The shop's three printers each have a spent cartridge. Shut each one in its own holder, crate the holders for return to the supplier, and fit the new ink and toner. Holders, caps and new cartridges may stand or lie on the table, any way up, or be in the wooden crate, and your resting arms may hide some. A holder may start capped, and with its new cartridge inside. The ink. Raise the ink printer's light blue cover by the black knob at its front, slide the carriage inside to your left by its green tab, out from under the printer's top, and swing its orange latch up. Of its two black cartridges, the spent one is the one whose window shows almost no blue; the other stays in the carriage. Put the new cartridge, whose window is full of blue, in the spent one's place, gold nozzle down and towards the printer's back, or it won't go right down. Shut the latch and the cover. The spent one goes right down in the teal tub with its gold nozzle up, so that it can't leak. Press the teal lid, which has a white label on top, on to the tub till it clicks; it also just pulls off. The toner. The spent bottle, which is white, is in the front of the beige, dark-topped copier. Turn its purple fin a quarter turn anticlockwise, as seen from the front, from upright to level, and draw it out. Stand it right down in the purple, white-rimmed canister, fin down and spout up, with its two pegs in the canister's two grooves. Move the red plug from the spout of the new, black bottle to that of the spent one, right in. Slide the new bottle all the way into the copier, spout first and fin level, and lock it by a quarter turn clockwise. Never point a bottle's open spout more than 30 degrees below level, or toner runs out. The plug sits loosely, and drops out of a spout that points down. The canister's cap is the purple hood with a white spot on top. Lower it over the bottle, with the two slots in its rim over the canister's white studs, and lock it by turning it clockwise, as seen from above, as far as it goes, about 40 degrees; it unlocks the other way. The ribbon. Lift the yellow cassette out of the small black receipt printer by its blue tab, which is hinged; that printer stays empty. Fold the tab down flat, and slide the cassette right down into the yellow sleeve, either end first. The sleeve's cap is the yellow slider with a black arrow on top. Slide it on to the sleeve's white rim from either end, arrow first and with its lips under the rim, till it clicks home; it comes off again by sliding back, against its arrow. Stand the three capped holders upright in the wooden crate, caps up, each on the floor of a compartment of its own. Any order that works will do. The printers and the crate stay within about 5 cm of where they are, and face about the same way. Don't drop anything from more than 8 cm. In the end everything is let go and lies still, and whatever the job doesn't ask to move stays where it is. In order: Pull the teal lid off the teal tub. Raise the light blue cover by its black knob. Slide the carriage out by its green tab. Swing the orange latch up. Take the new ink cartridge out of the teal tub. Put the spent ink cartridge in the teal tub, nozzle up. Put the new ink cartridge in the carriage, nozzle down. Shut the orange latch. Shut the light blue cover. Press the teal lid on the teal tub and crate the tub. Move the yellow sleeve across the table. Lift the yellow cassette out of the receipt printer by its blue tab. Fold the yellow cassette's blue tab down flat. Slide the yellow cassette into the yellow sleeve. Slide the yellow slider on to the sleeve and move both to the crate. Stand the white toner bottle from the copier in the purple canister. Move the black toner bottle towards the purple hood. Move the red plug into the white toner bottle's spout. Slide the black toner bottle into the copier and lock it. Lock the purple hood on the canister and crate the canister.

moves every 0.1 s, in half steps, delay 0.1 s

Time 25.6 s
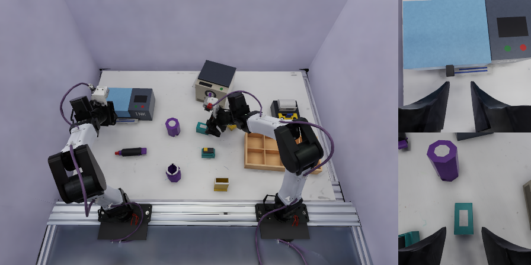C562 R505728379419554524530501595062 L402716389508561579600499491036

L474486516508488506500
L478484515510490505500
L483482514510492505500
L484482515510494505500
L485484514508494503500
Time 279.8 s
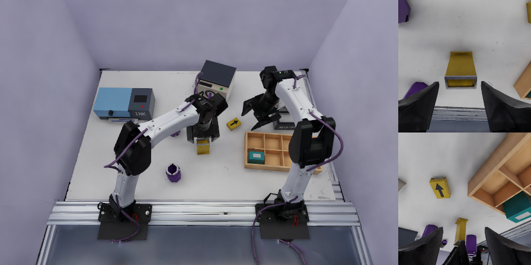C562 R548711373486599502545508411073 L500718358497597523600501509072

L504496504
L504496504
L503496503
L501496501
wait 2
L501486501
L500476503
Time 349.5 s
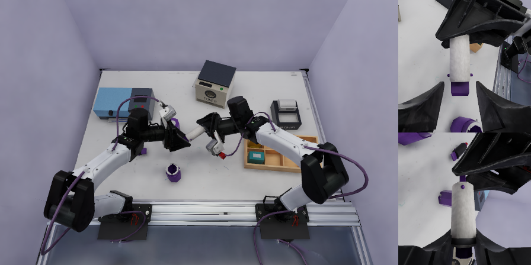C562 R495699363412546504456414526031 L487701351593529523534458416055

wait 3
L486490500
L470480501
R492500494504500493490 L455472499
R483498488506502486490 L449464493
R474496481511504476490 L442462503496500498500
R468498472514506465490 L434460515496494498500
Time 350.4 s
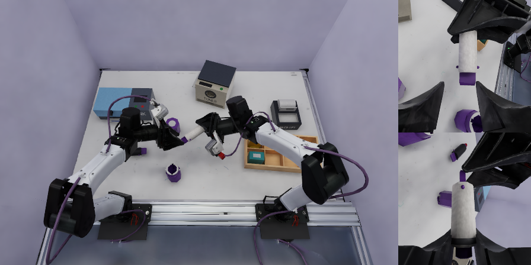C562 R494698363412547505455414524031 L479699352592529527538459417055

R474506464515508458490 L425472535499482499500
R482516454513508452490 L422482551500470500500
R495522466511510456490 L442486544500476500500
R503514480515514455490 L445488538499476499500
R505510487518516455490 L439492543499472499500
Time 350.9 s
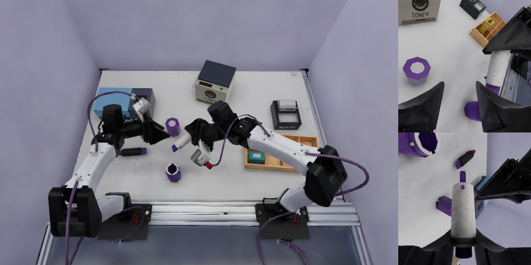C562 R485694354422562508440422516031 L465697359587530540550459424055

R503510489518514458490 L444492539499474499500
R498514483518512458490 L434494543500470497500
R498524486518514452490 L432498542499470496500
R500532492515516455490 L438500536497472497500
R495530486517516451490 L460504524494480497500
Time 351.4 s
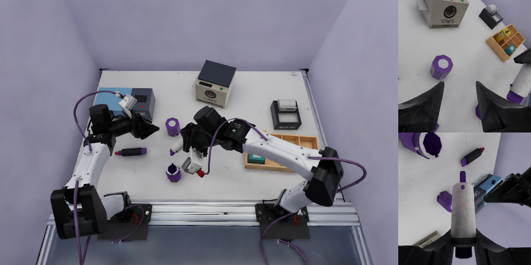C562 R481690348434573517427432508031 L453696366577528556563461433055

R498528483519518447490 L487508510493492496500
R492520480523518443490 L500508503492498494500
R489518474526518440490 L501508501492498494500
R496520476527520439490 L501508501492500494500
R502518479527520436490 L503508500493500496500
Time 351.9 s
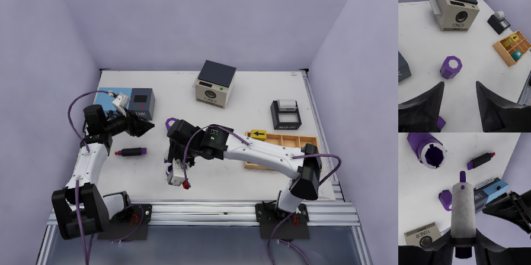C562 R473688340451583526414449502031 L449696369574528561567461437055

R506518480530520436490 L501508499493500496500
R512518483530518439490 L501504499
R523524489527518447490
R531534498523514454490
R534538507521514464490
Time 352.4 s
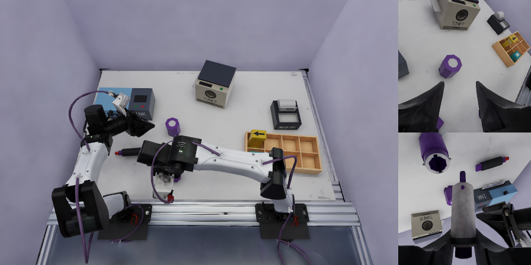C562 R467687333474589538404471501031 L449697369574529561567458439055

R529538511521510469490 L501496499
R520536509518508475490 L501496499
R513538505516506476490 L501496499
R511542503516506476490 L501496499
R510544505516504476490
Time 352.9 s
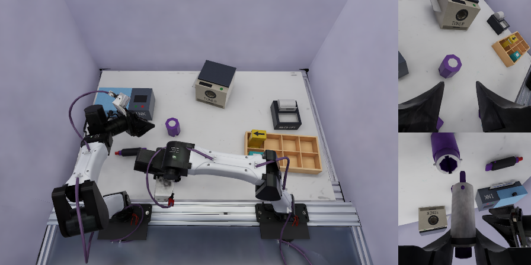C562 R469689332483589542402479503031 L449697369574529561567457439055

R511538506515504478490
R514532509515504481490
R514530512515504481490
R515530510515504481490
R514530509512504481490
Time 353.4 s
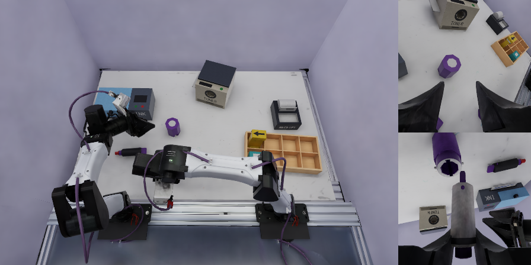C562 R469691331484589544402481503031 L449697368575528560566457438055

R514530509512504481490
R514528509510504482490
R512518510509502486490
R510504507507502493490
R507494504
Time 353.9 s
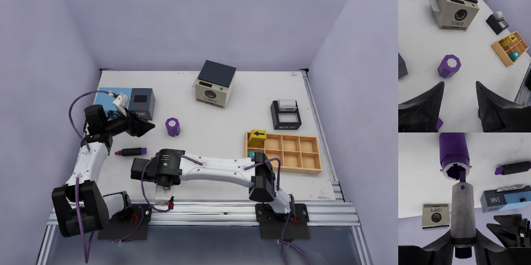C562 R470695332492588548401489504031 L449697368575528560566457438055

R501494501
R500496500
R499496499
R499496499
R499496499
R499496499
R499496499
R499496499
R499496499
R499496499
R499496499
R499496499
R499496499
R499496499
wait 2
R501502501497498503490
R504506504496496504490
R507510507496494504490
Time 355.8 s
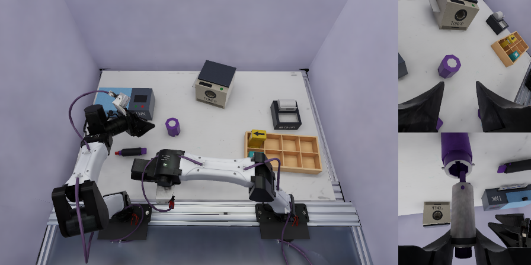C562 R471696332494587549401490504031 L449697368575528560566457438055

R504506510497494506490
R498504510498496507490
R494508511500498506490
R497514511
R498518513
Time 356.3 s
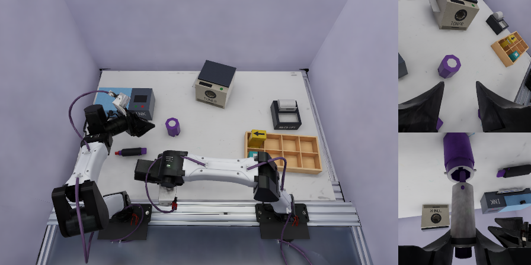C562 R472697332491588547401490502031 L449697368575528560566457438055

R500518511
R500516511
R498520513
R498524513
R497530511
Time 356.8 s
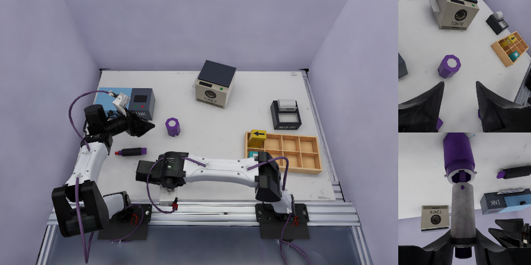C562 R472699332491588547401489501031 L449697368575528560566457438055

R497534511
R493538510499500496490
R500500500500500500490
hold
hold
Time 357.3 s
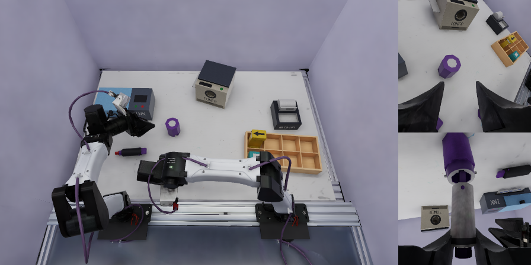C562 R472699332489587548401487501031 L449697368575528560566457438055

R501502504
R500494511
R499486517
R499478517499502499490
R498476516
R501490513
R501508510500500492490
R501524507499500490490
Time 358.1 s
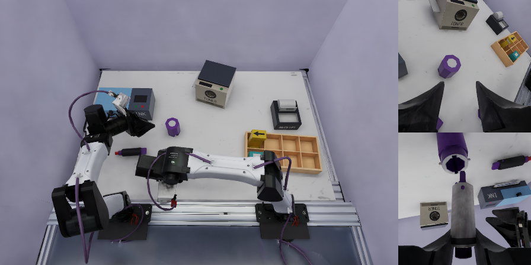C562 R471692333487587548401484502031 L449697368575528560566457438055

R501524507499500490490
R498522507500500492490
R497520508499500493490
R496518507
R498510507
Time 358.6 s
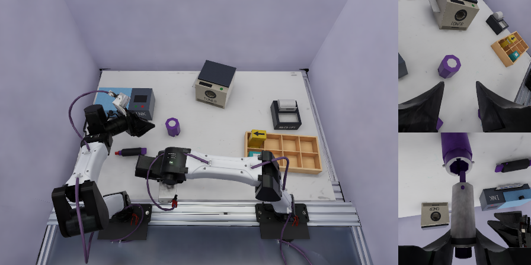C562 R472694333490587547401488502031 L449697368575528560566457438055

hold
R500496500
R499496499
R499494499
R499496499
R499496499
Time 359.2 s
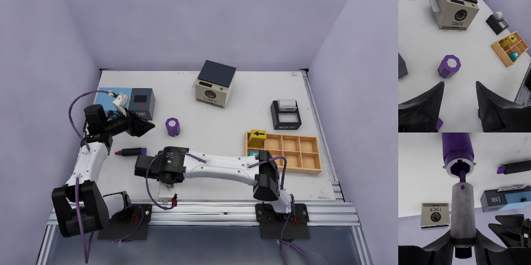C562 R472695334491588547401489502031 L449697368575528560566457438055

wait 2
R499502496
R497506491501498501490
R496510487
R498512489
R499516490
R497518491
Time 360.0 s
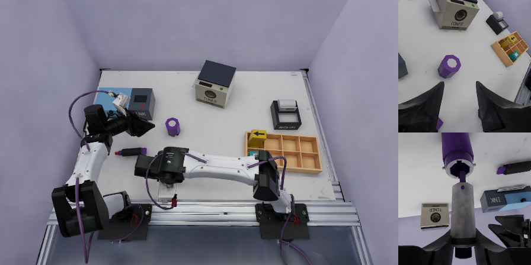C562 R472696334491588547401489502031 L449697368575528560566457438055

R499518493
R499518493
R499518493
R497514494
R497512494
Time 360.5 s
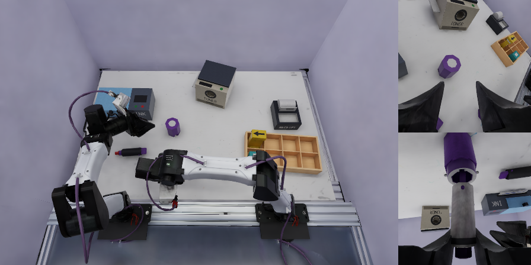C562 R472700333492588547400490502031 L449697368575528560566457438055

R497510494503498506490
R499512493
R499510493
R495504494501498501490
R495504494502498496490
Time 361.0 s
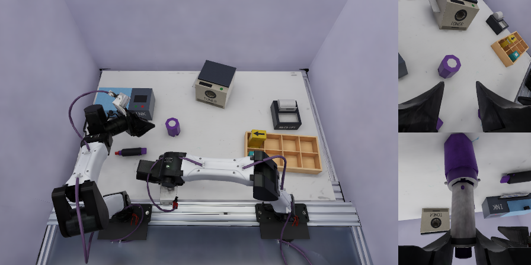C562 R472704333493588547400491502031 L449697368575528560566457438055

R492504494502498487490
R492510494501500480490
R493524493502498479490
R503534492502498479490
R510532493502500484490
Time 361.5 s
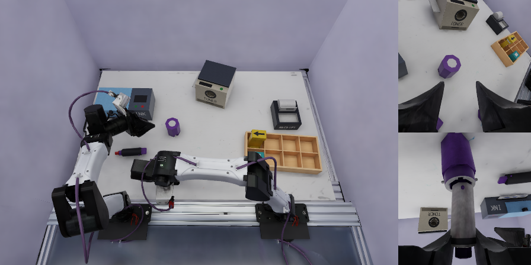C562 R469704333496589546400495502031 L449697368575528560566457438055

R506526495502500490490
R504526496504500493490
R504530496504500493490
R504536496504500493490
R504536496503500494490
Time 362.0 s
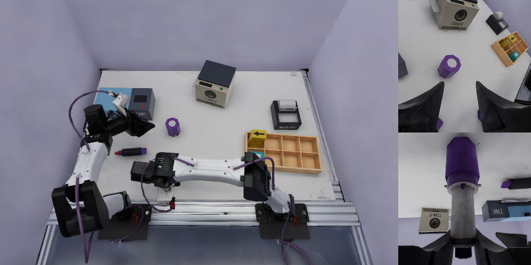C562 R470706333498589546400498501031 L449697368575528560566457438055

R503536497503500494490
R502536496503500494490
R503536497503500494490
R503538497503500494490
R503540497503500494490
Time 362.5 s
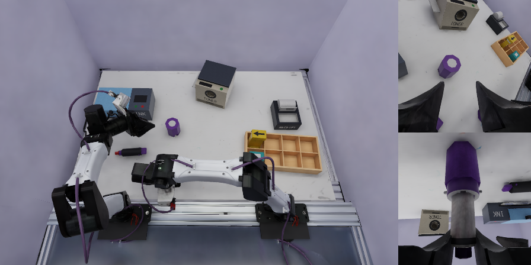C562 R470709333499589546400498501031 L449697368575528560566457438055

R503540497503500494490
R503540497503500494490
R503542497503500494490
R503542497503500494490
R503544497503500494490
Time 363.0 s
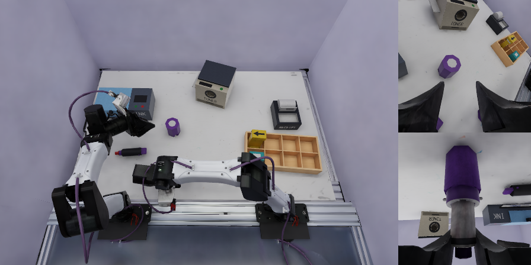C562 R470712333499589547400498501031 L449697368575528560566457438055

R503544497
R503544497
R503544497
R503544497
R504544496
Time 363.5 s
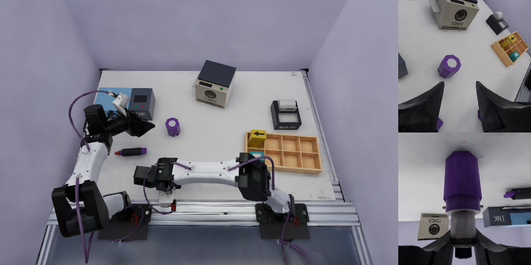C562 R470715333499588547400498501031 L449697368575528560566457438055

R504540496
R504536496
R503528497
R504528496
R504528496
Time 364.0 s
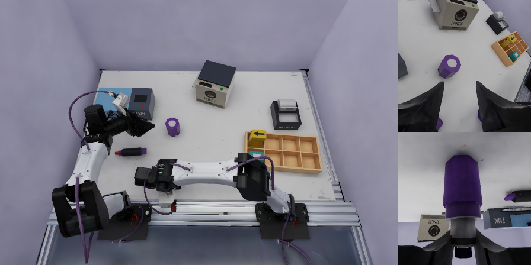C562 R470717333499588547400498501031 L449697368575528560566457438055

R504528496
R504524496
R503514497
R503506497
R503506497
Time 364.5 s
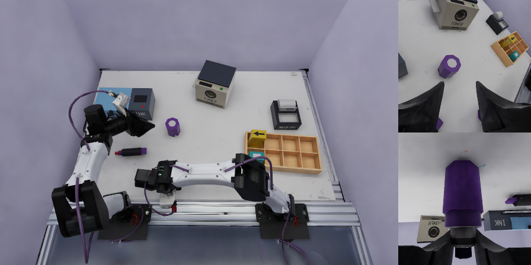C562 R470719333500588548400499501031 L449697368575528560566457438055

R504506499
R504506499
R504506499
R504506499
R503506497
R503506497
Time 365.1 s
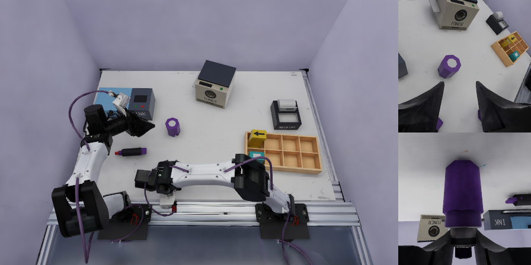C562 R470719333500587549400499501031 L449696368575528560566457438055

R503506497
R503506497
R503506497
R503506497
R501504499
R501504499
R500500500
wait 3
R500500500500500500528
R500500500500500500528
R500500500500500500527
R499490501
R496476504503500506500
R496476504503500506500
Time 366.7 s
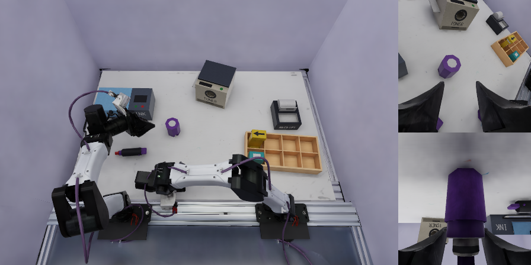C562 R470723332502588547400502501058 L449696368575528560566457438055

R496476504503500506500
R496478504503500506500
R496478504503500506500
R496478504503500506500
R496478504
R496478504
R496482504
R497488503
R497496503
hold
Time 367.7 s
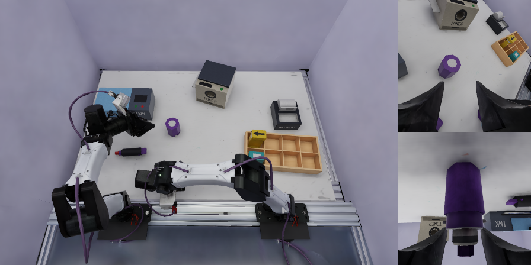C562 R470720333500588547400499501058 L449696368575528560566457438055

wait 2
R499488496 L496508501500502508500
R499478487 L492516500498506516500
R501466480 L484526498498512527500
R504462472 L478540494495518535500
R507460466 L474552484493524542500
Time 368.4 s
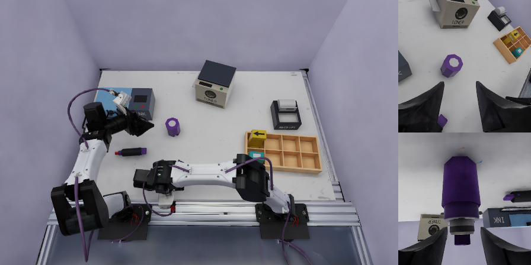C562 R469716332499588548400498501058 L448696369575532558567463435055

R509456466 L472558474490530545500
R511468476 L477558461489536546500
R513482485 L479556454489540546500
R513494493 L477556450489540546505
R510500496 L479556448489542546505
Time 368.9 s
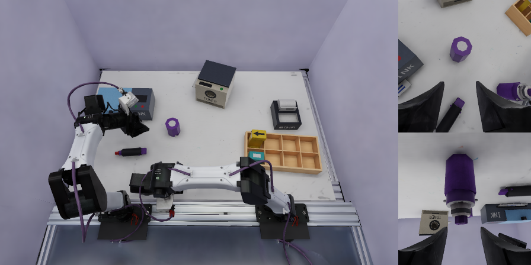C562 R469710328499588548400498501058 L443702368572552546562480424055

R507500496 L477554450489540546500
R504500496 L479552451486542546500
R504500496 L479550451486542546500
R502500496 L476548454486542546500
L475550453487542548500
